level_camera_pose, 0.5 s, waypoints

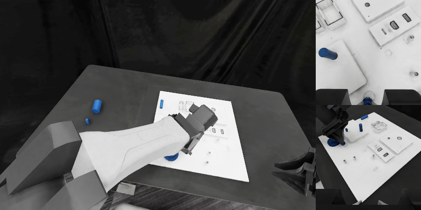R 390 431 95, -55 59 59, 74 2 67, 30. L 122 514 197, 31 88 36, 75 1 -66, 12. Camera 548, 4 79 61, 100 -5 0
R597608274445559559574502567030 L531629299531588536575501434012

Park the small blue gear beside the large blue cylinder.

L505615313525587543587500450000
